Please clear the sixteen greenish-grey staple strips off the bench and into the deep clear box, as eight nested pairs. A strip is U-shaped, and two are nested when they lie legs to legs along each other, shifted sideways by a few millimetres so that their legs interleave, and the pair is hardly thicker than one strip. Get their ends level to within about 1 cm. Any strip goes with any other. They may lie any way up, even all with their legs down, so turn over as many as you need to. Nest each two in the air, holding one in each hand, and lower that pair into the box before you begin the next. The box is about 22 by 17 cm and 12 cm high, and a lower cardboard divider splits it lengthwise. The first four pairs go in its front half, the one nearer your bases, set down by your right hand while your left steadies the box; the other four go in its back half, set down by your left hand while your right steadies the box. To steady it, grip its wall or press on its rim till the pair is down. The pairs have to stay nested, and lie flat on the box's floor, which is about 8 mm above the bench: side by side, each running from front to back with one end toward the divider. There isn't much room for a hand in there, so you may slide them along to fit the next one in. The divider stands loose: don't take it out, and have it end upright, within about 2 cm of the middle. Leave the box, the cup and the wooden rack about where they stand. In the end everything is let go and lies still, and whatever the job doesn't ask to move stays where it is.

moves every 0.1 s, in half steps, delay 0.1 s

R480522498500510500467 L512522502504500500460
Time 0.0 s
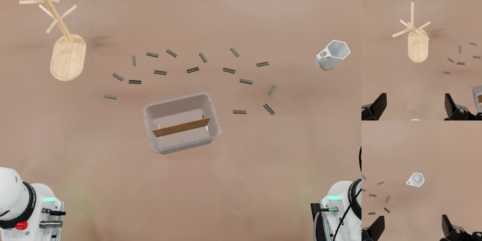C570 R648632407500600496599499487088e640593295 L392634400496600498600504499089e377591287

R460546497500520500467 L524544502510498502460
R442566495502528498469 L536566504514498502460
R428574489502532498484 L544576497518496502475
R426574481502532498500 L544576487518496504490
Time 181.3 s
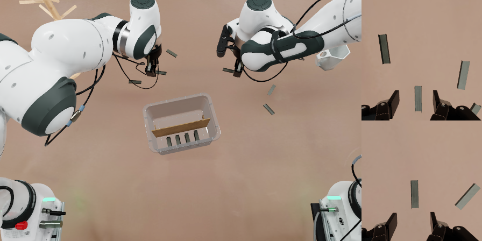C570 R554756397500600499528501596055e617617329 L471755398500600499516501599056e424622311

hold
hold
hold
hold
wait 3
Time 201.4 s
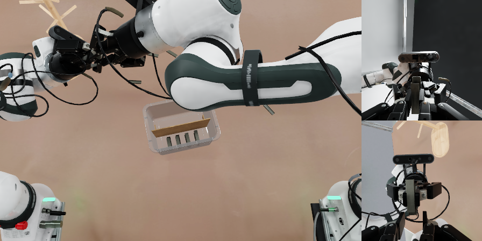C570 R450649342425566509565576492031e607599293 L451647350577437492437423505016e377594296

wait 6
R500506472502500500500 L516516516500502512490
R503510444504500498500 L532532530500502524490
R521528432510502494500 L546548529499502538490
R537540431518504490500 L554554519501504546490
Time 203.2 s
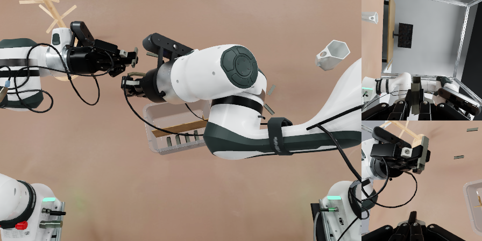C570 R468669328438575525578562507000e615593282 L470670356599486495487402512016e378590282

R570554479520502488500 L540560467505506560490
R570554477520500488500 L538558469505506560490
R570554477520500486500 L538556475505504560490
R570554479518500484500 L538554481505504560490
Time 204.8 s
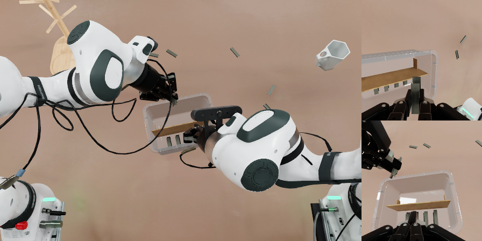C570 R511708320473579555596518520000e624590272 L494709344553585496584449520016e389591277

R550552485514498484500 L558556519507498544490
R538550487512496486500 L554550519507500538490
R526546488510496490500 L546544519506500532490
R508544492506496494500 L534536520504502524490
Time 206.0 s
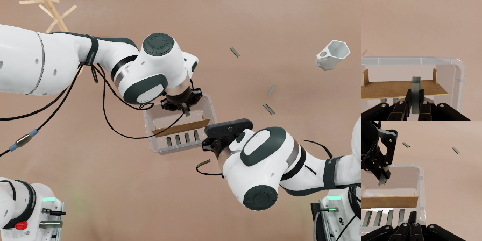C570 R527722322487574566598499521000e620591274 L503728343518598499595483525016e402600297

R466524492496496502500 L512498524508506506490
R464520490496496504500 L510494524508506504490
R464516488496496504500 L508490524508506502490
R466516488496496504500 L508488522508506502490
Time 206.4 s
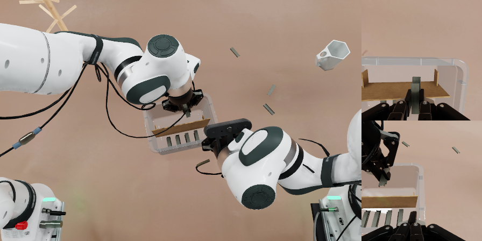C570 R527724322487574566598498521000e619592276 L503730343516599498595484525016e404601298

R466516488496496504500 L508488522508506502490
R470516488496498504500 L508490518506506502490
R478514490 L506494512504504502490
R488510494 L504498506
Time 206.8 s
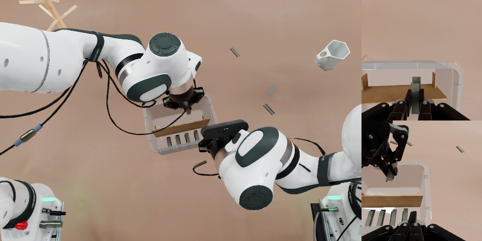C570 R523725321485575565598500522000e617592277 L504728346516599501596484523016e404601299

R496504498
hold
R506494502
R506492502
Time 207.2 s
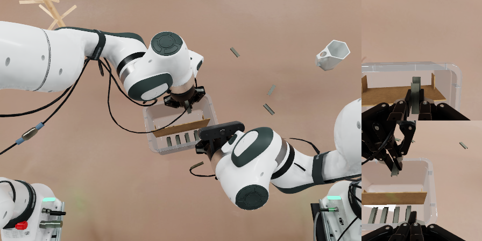C570 R522727320485576564598501522000e615593279 L504728346515599501596485522016e404601299

R506492502
R506492502
R506492502
R506492500
R506492500
R504492500
R506492500
R506494502
R506496500
R506498500
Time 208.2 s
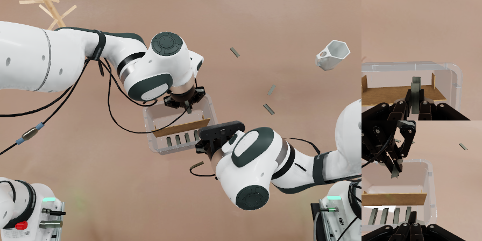C570 R522726321485575564598501522000e615593279 L504729346515599501596485522016e404601299

R504500498
hold
hold
hold
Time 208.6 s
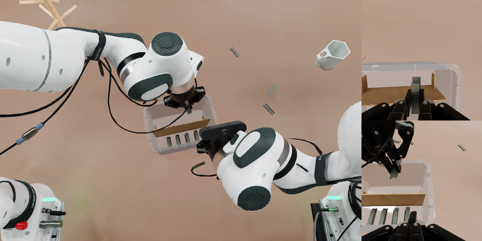C570 R522725321485575565598500522000e616593278 L504729346515599501596485522016e404601299

hold
R498510498 L502514500
R498518498 L506532500
R498522498 L512560502
R496526498 L520588502
R494524498 L522578502
R494528498 L526588504
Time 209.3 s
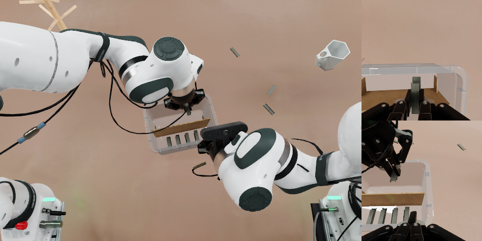C570 R523726321485574565598501522000e616593278 L504734346514599502596486523016e406603301

R492530498 L528586506
R492530498 L526570508
R490532498 L524566506
R490534498 L524560506
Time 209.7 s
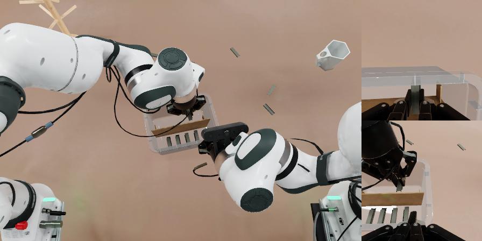C570 R524727321484574565598502522000e616593278 L505745346514599501596486522016e411608305

R490534498 L522554506
R490534500 L518540506
R488530500 L518536504
R488528500 L516534504
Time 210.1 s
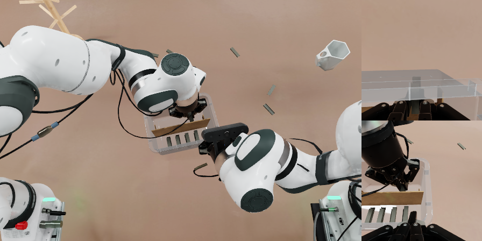C570 R524728321484574565598501522000e615593279 L507751346514599501596486522016e415612308

R488526500 L516532504
R486524500 L514528504
R486524500 L514528502
R486520500 L514530502
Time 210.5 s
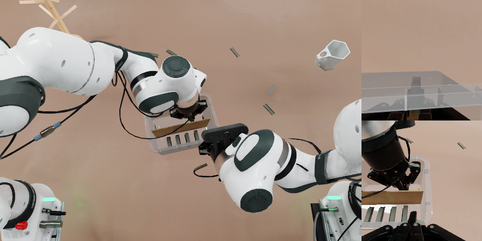C570 R524729321484574565598501522000e614593280 L507754346514599501597486522016e416613308

R490514500 L512528502
R494506500 L512526502e508520520
R502506498 L512524500
R506506496 L512520500
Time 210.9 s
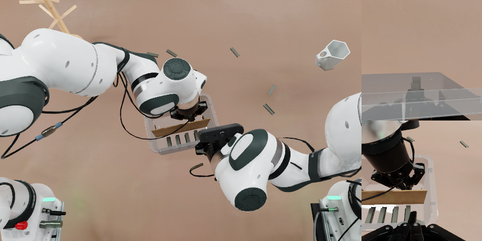C570 R521730321485575565598501522000e612594282 L507756346513599501597487522016e417615309

R508506496 L512516500
R508506496 L512514500
R508506496 L510512500
R508506496 L508510500
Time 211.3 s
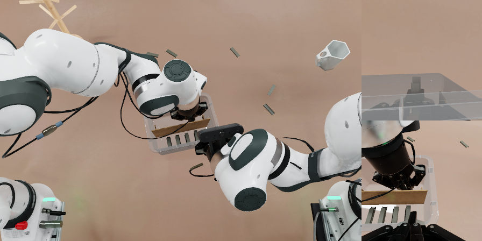C570 R521730321485575565598501522000e611594282 L508757346514599502597486522016e418615310

R508506496 L506508500
R508506496 L504504500
R508506496
R508506496
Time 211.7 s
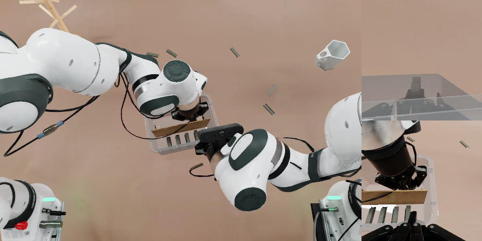C570 R521730321485575565598501522000e611594282 L509758346515599501596485522016e418617311

R508506496
R508506496
R508506496 L498502498500502500514
R508506496
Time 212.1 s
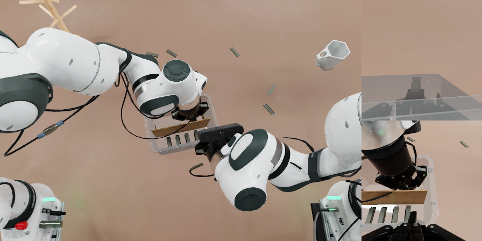C570 R521730321485575565598501522000e611594282 L509758347515599501596485522016e418617311

R508506496
R508506496 L496502498500500500496
R508506496 L494502500498500502489
R508506496 L494502500498500502490
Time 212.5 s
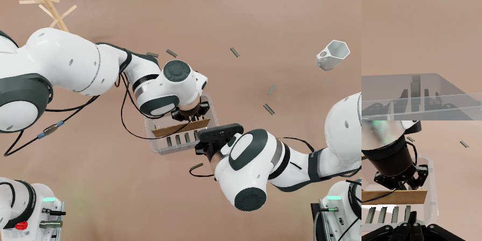C570 R521730321485575565598501522000e611594282 L509758346516599501596484522024e418617311

R508506496 L494502500
R508506496 L496502500
R508506496 L496502498
R508506496 L496502498
R508506496 L496502498
R508506496 L496502498
R508506496 L496502498
R512460492494498496540 L488456498
R516414488488496494540 L482412498
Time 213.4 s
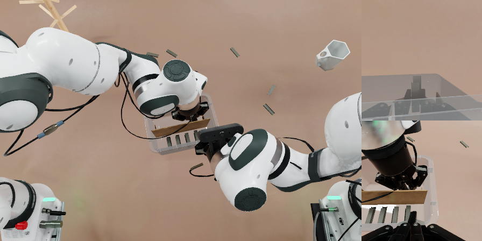C570 R521730321485575565598501522000e612594282 L509758346516599501596484522019e417616311

R526408512486494492540 L478382498
R531402546490490494540 L478358500
R541412575494490496530 L474354496
R539432563498494498518 L474388488
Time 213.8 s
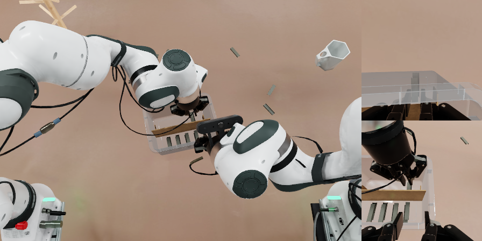C570 R523724322488581557597498524044e617592278 L508747348515599500596486523019e413612310

R537450567496494498506 L472398484502502498537
R535462570494492498500 L472400482502500498537
R537468583492492496500 L472392484500500498537
R529466568494494498500 L474408488502500498525
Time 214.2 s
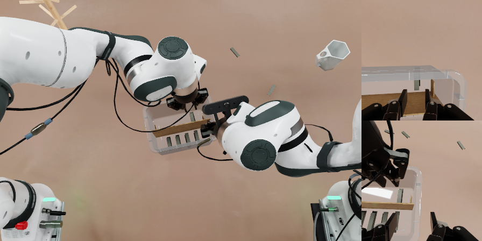C570 R528722332489584553596496527055e622591277 L506735348514599500596486522038e407605304

R527466570494494498500 L468408502500492498513
R525466570492492498500 L462410511498482500500
R527468580490490496500 L456408521496476500500
R521468568494492498500 L464422518498480500500
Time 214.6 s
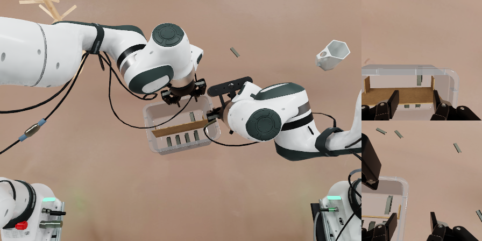C570 R533722343490587548596495529055e623591279 L503725350513599500596487526057e403601299

R519468572494492498500 L464446533498476500500
R515470576492490498500 L465468546498472500500
R515472588490490498500 L461486561496468500500
R505472574492492500500 L473488550496474500500
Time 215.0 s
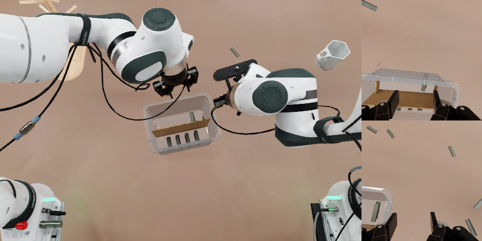C570 R539721353492590543595493532055e624591281 L496720356511599501593489536057e400599298

R505476580492492500500 L477496554496472500500
R503480582490490500500 L483504558496470500500
R507480592488488500500 L483512568496466500500
R501480578492490500500 L489510556496474498500
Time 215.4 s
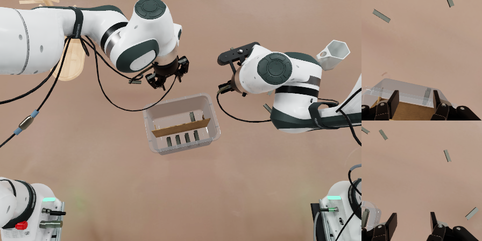C570 R543721364493592537593493535055e624592285 L489722364510600501588491547057e399600300

R503480582492490500500 L487512562498474500500
R505480584490490498500 L485512568498472500500
R511478592488490498500 L481514578498468502500
R507474578490492498500 L487506564500474500500
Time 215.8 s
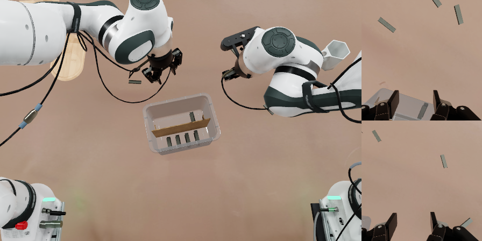C570 R546721374493595532592494538055e622593290 L485726373509600500581493558057e400602305

R507478582490492498500 L485510568500474502500
R507480584490490498500 L483512570500472502500
R509482592488488498500 L479514580500470504500
R503480576490490500500 L485506566502476502500
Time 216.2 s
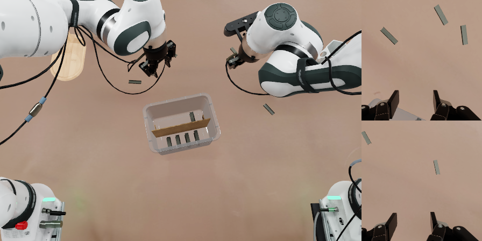C570 R550722385495596526591493541055e621595296 L480730382508600499573495568057e401606310

R501494578490490500500 L483508572502474504500
R501506576488490500500 L481510574502472504500
R503516582486488500500 L477514584502470506500
R497508568490490500500 L485508570504476504500
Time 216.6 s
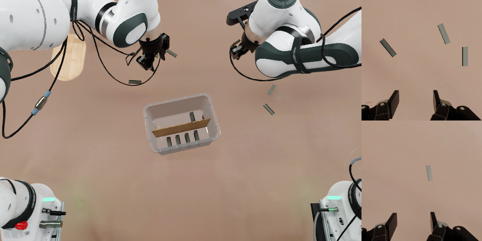C570 R554725395497598520589494544055e620598304 L475734392506600498564497577057e401610315

R495520566488490502500 L483510574504476504500
R493532560488490502500 L481512576504474504500
R493542562486488500500 L475514586502470506500
R491526552490490502500 L481506572504476506500
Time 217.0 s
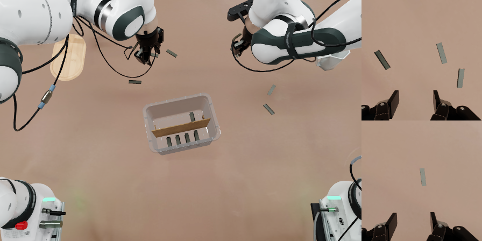C570 R557732403499599514588494547055e618604314 L471739401505600498554499584057e402614320

R487534552488490502500 L483512574504476506500
R487538548488490502500 L485520574504474504500
R487544548488488502500 L483524576504472506500
R485532542490490504500 L487518566504476504500
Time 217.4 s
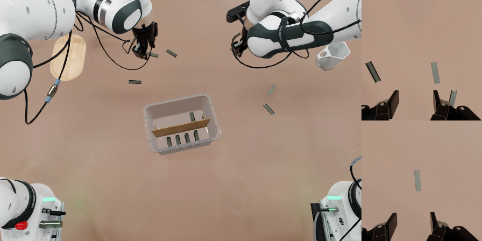C570 R559742409500600508586496550055e617611323 L466743410503600498543501590057e403620325

R482528536492492504500 L495522554504480504500
R480520530492492504500 L501522540504484504500
R480510524494492504500 L506520532504486504500
R480504522496492504500 L508514526504488504500
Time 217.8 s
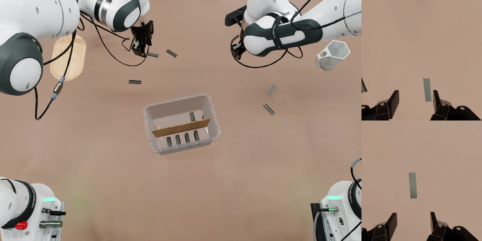C570 R560752412501600503585497552055e615618329 L463750416502600498535502594057e404625329

R480498520496494506500 L510508526506490502500
R482492520496494506500 L510502524506490502500
R482488520498494506500 L510498524508492502500
R482486518498494506500 L510498524508492502500
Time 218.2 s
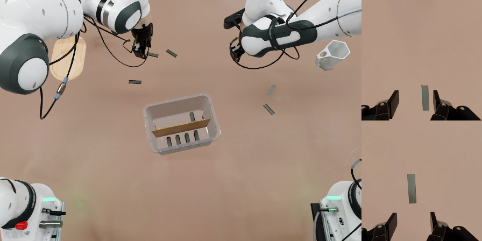C570 R560757412502600501585498553055e614621332 L462754417501600497531503595057e405629331

R482484518498494504500 L512498524508492502500
R480486518498494504500 L512498524508492502500
R480480518498494504500 L514494524508494502500
R480476518500494506500 L516488522508496502500
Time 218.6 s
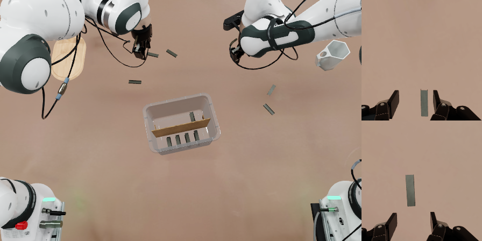C570 R560760413502600500584499554055e614624334 L461757418500600496528504596057e405630332

R480470516500494506500 L516484520508498502500
R482466516500494506500 L516480518508498502500
R482466516500496506500 L516480518508498502500
R482466516500496506500 L514480516508498502500
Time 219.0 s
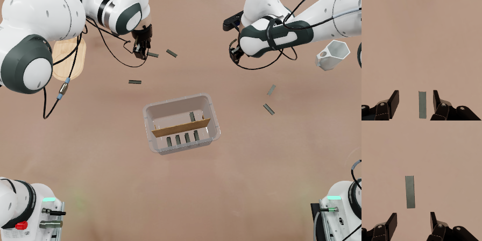C570 R560761413501600500584499554055e614625334 L461758418500600496528504596057e406631333

R484468512 L512482514508498502500
R490476506 L508488508506498502500
R494484498 L502492504
R498490492 L498496502
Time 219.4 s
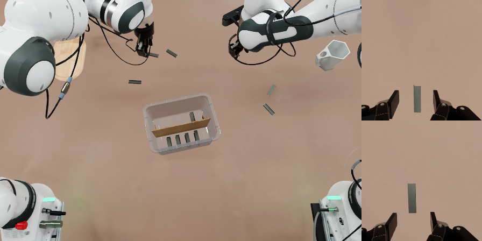C570 R558757416499600500583501555055e614625334 L464756420500600499527501596057e407631332

R500494490 L494498502
R502494492 L494498500
R504496492 L496498498
R506496494 L498498496
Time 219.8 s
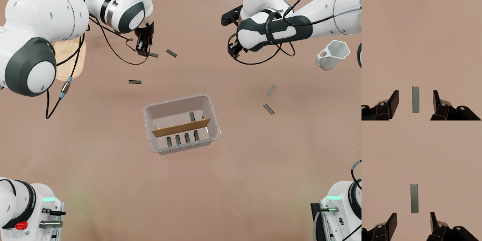C570 R557757416499600499583501556055e613624334 L463755421499600500526500596057e408631332

R506498494 L498498494
R506500494 L498498494
R504500496 L498498494
L498498494
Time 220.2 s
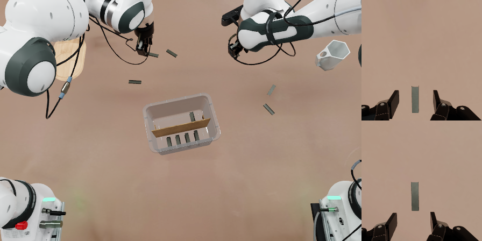C570 R558756415499600499583501556055e614624333 L463755421499600500526500596057e408631332

L498498494
R500502504 L500498496
R500502504 L500498496
R498502504
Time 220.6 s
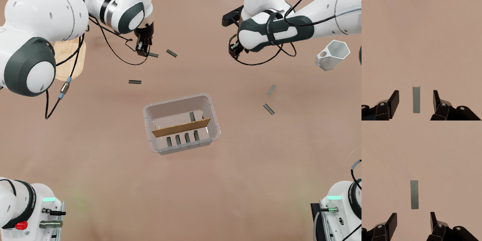C570 R558756414499600499583501556055e614623333 L463755420499600500526500596057e407631331

R498502504
R496502504
R498502502
hold
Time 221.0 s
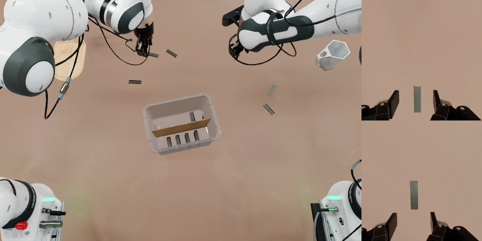C570 R558756415499600499583501556055e614623333 L463755420499600500527500596057e407631331

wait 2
R498506500 L494508504
R498510502 L490514504
R498510502 L490514504
R498512502 L488518506
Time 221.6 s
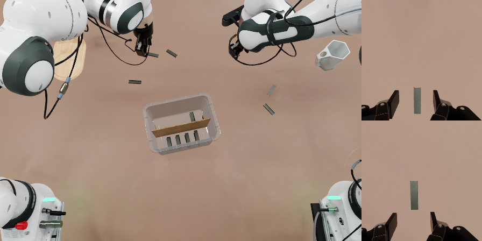C570 R558756415499600499583501556055e614623333 L462756420499600500526500597057e407631332

R498514502 L490518506
R496516502 L490520508
R496520504 L494522508
R496524504 L498524506
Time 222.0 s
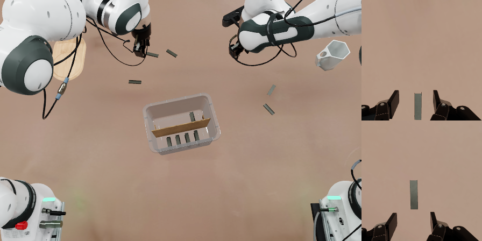C570 R558757414499600499583501556055e614623333 L460757420499600500525500597057e406631332

R494524504 L500524506
R494526506 L502524508
R494524506 L504522508
R494520506 L504520510
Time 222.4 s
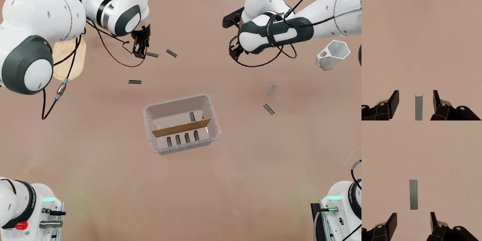C570 R558758414499600499583501556055e614624333 L460758420499600500525500597057e406631332

R494518508 L504518510
R494516508 L504516510
R494514508 L504516510
R492514508 L504516510
R492514508 L504514510
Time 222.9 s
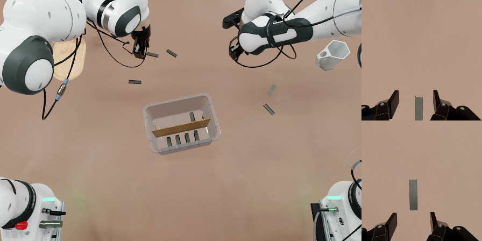C570 R559759414499600499583501556055e613624334 L460759420499600500525500597057e406631332

R494510508 L504510510
R496506510 L504504510
R498502508 L502500510
R500498506 L502498506
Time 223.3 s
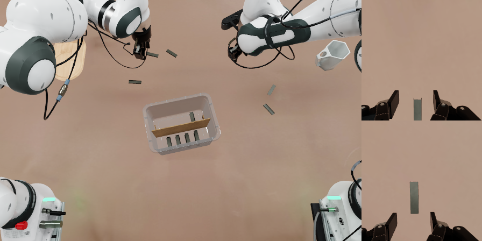C570 R558761414499600499583501556055e613626335 L460761421500600500527500596057e407633333

hold
hold
R502498496 L496498496
R502498496 L496498496
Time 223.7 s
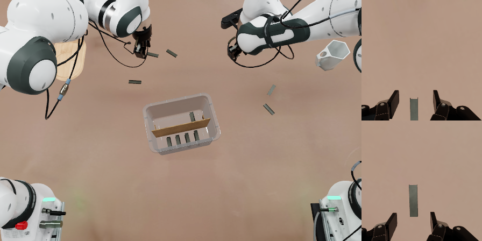C570 R557761415499600500583501555055e613626335 L460761422500600500527500596057e407634333

R502498496 L498498494
R504498496 L498498494
R504498496 L498498494
R504498498 L500498494
R504498498 L500498496
L500498496
hold
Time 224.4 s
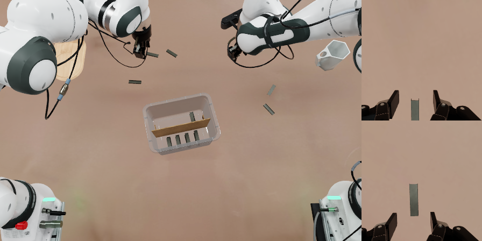C570 R557761415499600499583501555055e613626335 L460761421499600500527500596057e407634333

hold
hold
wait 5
R502498498500500500460 L498498500500500498460
R502498498500500500460 L500498498500500498460
